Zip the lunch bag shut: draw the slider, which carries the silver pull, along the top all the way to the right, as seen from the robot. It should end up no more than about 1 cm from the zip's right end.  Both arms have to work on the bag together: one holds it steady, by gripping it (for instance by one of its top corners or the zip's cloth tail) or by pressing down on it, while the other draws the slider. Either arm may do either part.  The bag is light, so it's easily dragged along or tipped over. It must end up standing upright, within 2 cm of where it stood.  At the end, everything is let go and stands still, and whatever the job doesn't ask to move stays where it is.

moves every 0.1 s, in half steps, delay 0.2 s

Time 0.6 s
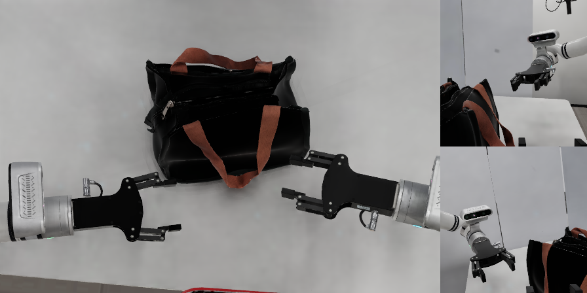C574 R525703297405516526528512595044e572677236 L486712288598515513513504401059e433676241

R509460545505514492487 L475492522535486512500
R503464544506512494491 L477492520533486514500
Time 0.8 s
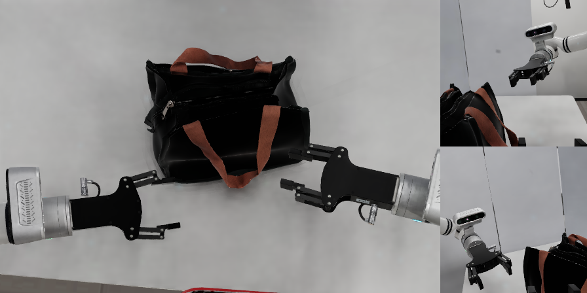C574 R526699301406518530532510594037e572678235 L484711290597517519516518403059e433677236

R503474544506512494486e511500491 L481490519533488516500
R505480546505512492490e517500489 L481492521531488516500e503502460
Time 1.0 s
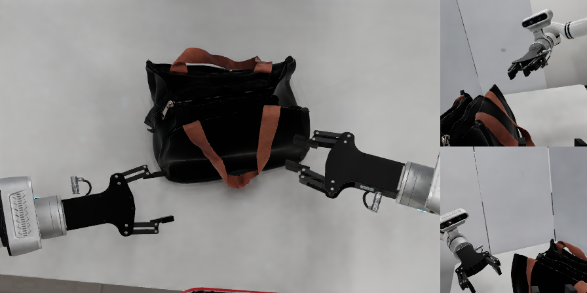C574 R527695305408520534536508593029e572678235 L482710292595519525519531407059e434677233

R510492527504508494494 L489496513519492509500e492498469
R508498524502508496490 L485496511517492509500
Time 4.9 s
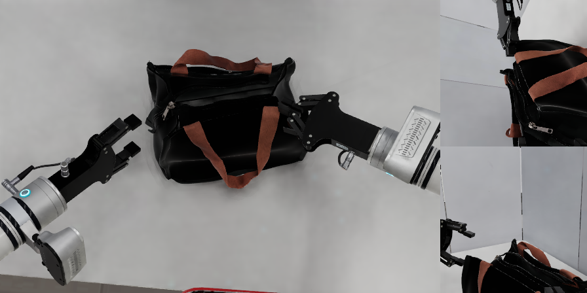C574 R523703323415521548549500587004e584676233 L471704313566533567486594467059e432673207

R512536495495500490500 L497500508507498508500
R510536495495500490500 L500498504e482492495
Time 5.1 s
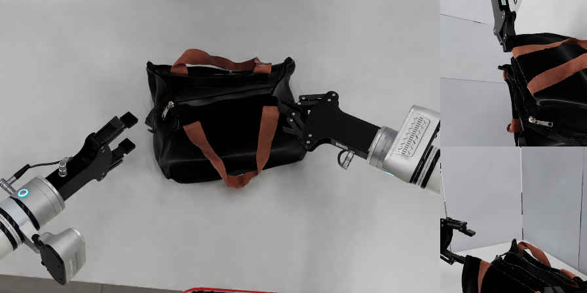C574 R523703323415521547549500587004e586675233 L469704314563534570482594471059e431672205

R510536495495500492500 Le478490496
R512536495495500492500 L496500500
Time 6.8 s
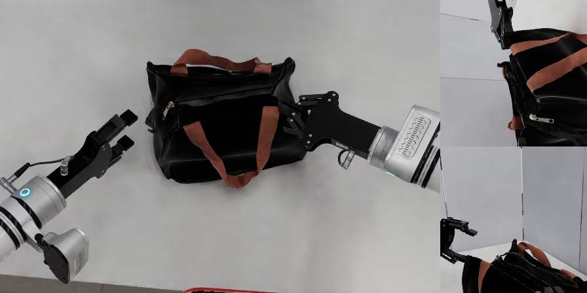C574 R523703323415521548549501587004e586675233 L469704314563534570481594472059e428671204

R510536495495500490500
R510536493495500490500
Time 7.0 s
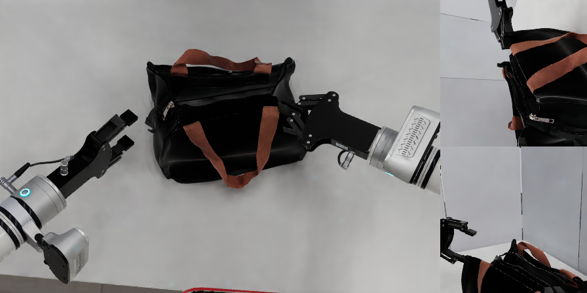C574 R523703323415521548549501587004e586675232 L469704314563534570481594472059e428671204

R510536493495500490500
R510536495495500490500 L525506514
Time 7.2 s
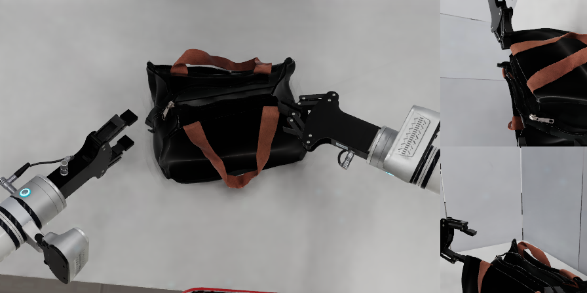C574 R523703323415521548549501587004e586675233 L469704314563534570481594472059e429672205

R510536495495500490500 L550512531
R510536493495500490500 L546506527500498500500
R510536493495500490500 L532506524e485500515
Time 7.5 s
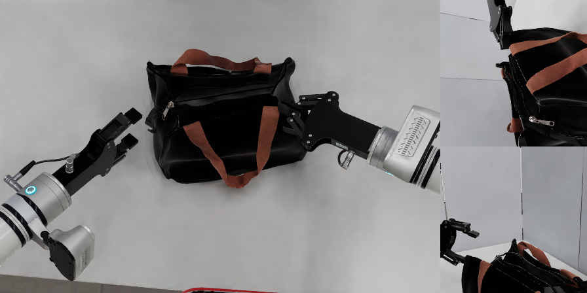C574 R523703323415521547549501587004e586675233 L473705316562534570481594472059e429672206

R510536493495500490500 L530512526e473498522
R510536493495500490500 L518510523
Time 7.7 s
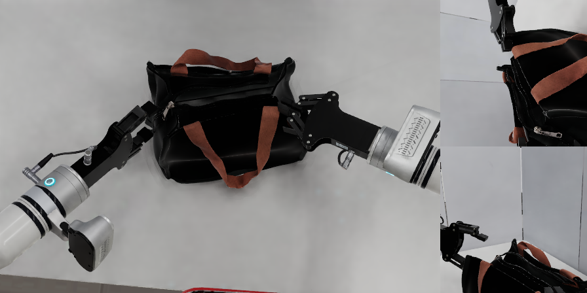C574 R523703323415521547549501587004e586675233 L478706319562534571481594471059e430673208

R510536493495500490500 L513504517
R510536493495500490500 L509500509
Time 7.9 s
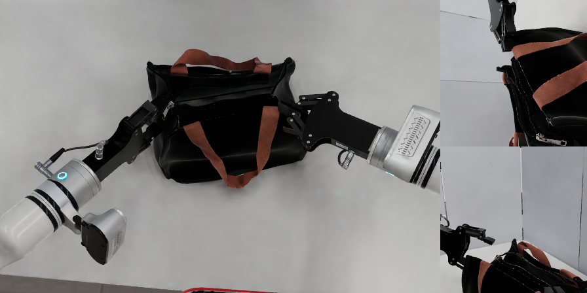C574 R523703323415521547549501587004e586675233 L480707321562534571481594471059e428673210

R510536495495500490500 L508496505e474492508
R510536493495500490500 L504494506e467490508
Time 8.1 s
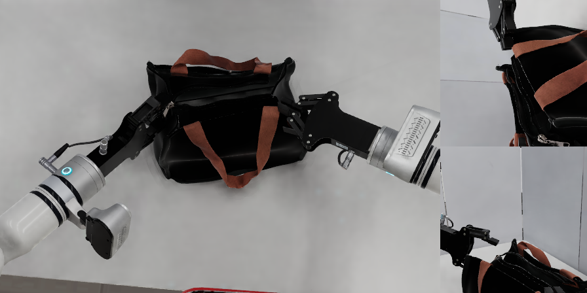C574 R523703323415521547549501587004e586675233 L481708323562534571481594471059e427673211

R510536493495500490500 L504492504
R510536493495500490500 L496484502
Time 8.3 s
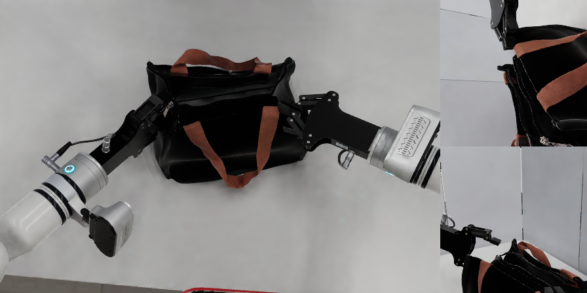C574 R523703323415521547549501587004e586675233 L482707323561534571481594471059e426673212

R510536493495500490500 L488480499
R510536493495500490500 L490488497
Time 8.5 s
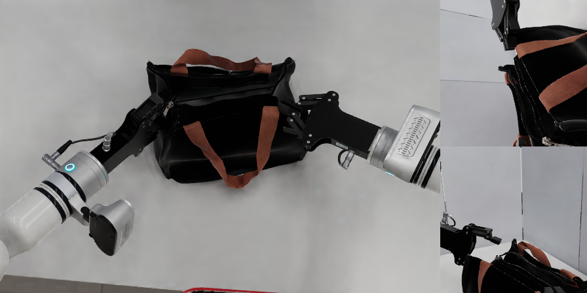C574 R523703323415521547549501587004e586675233 L482707323562534571481594471059e424672212

R510536493495500490500 L496502494e486492497
R510536493495500490500 L506508500e488496505
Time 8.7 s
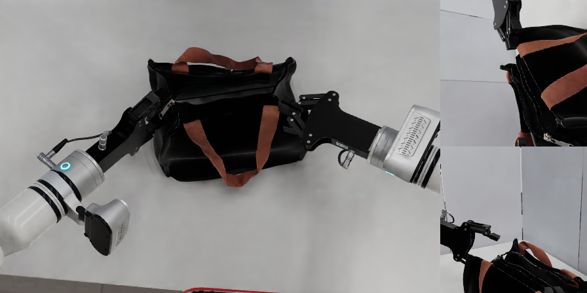C574 R523703324415521548549500587004e586675233 L481705323562534571480594472060e423672212

R510536493495500490500 L511510507
R510536493495500490500 L511498509
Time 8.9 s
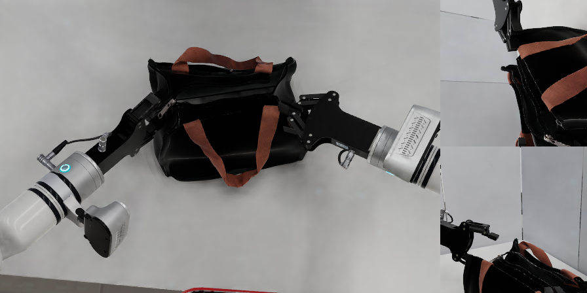C574 R523703324415521548549500587004e586675233 L481706323562534571481594471060e422671212

R510536493495500490500 L507488508
R510536493495500490500 L498478504500502502500
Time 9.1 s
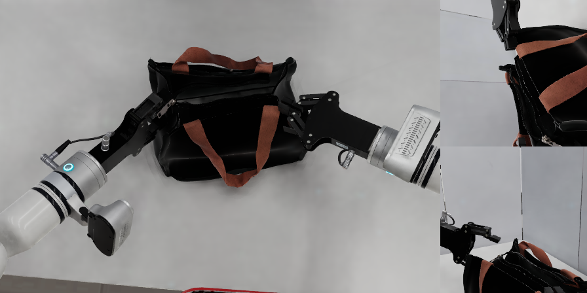C574 R523703324415521548549500587004e586675233 L482706323562534571481594471060e421671213

R510536493495500490500 L492474503500502506500
R510536493495500490500 L496484502495504514484
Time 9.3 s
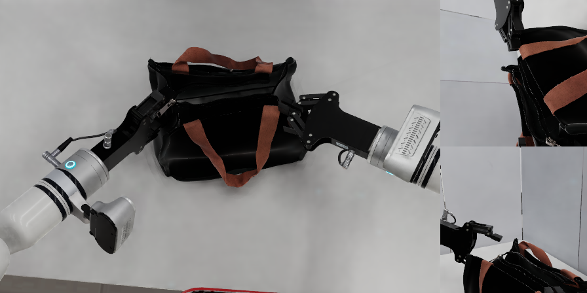C574 R523703324415521548549501587004e586675233 L482704324562534571481594471060e420671214

R510536493495500490500 L502496502491504521484
R510536493495500490500 L504502502492506527477
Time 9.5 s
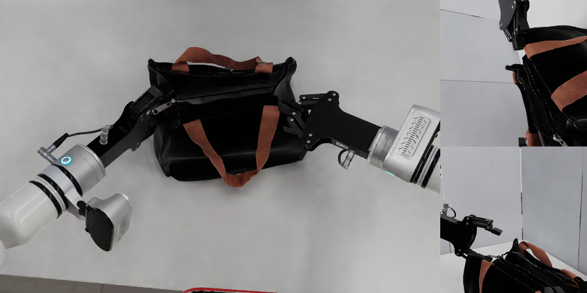C574 R523703324415521548549501587004e586675233 L482702324561537570479593469057e419670215

R510536493495500490500 L504506502488506527485
R510536493495500490500 L504506502490506525478
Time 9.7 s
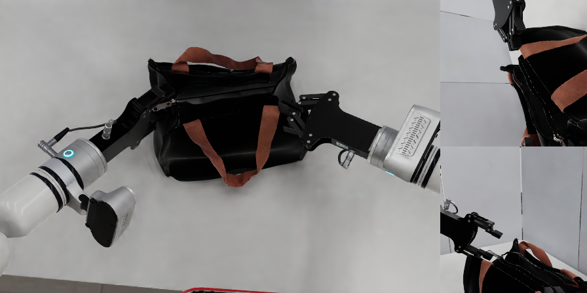C574 R523703324415521548549501587004e586675233 L482702324559546567470589465039e417670219

R510536493495500490500 L502506500492506523484
R510536493495500490500 L500510500491504517474
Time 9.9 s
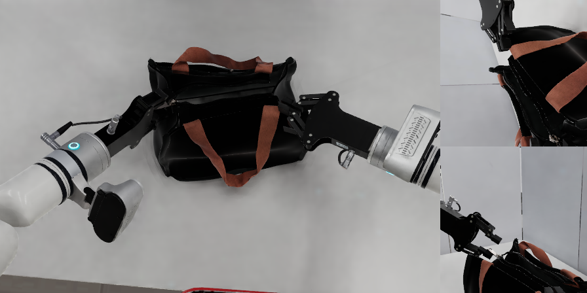C574 R523703324415521548549501587004e586675233 L482703324556552564464585462029e417671223

R510536493495500490500 L498508500495502512481
R510536493495500490500 L498508500497502508493
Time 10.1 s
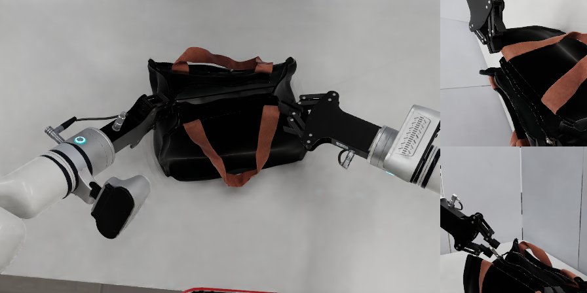C574 R523703324415521548549501587004e586675233 L483704324553558561457581460013e417671227

R510536493495500490500
R510536493495500490500
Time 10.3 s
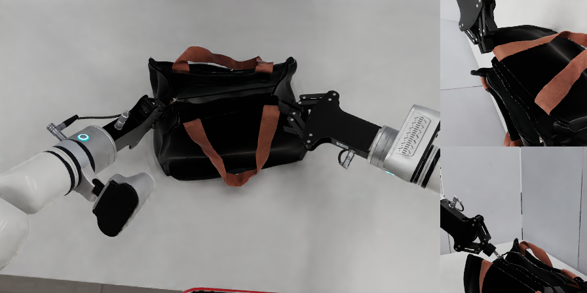C574 R523703324415521548549501587004e586675233 L482705324551562559454578459002e417671230

R509536491495500490500
R509536491495500490500
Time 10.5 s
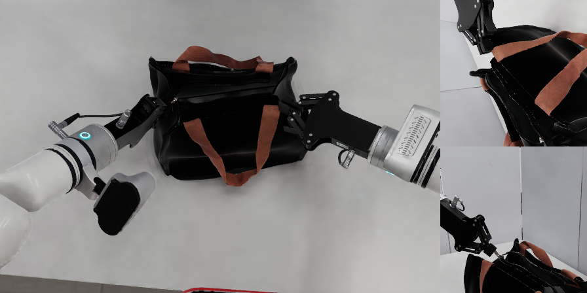C574 R523703324415521548549501587004e586675233 L482705324551562559453578459002e417671230

R510536493495500490500
R510536493495500492500
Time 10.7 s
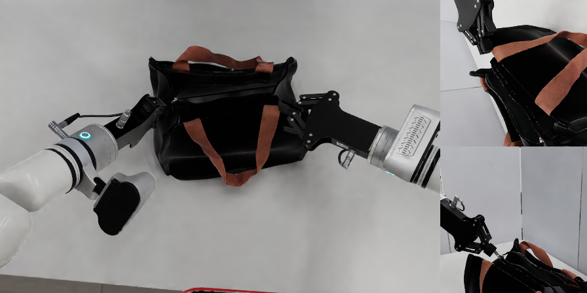C574 R523703324415521548549501587004e586675233 L482705324551562559453578459002e417671231

R510536493495500492500
R508536493495500490500
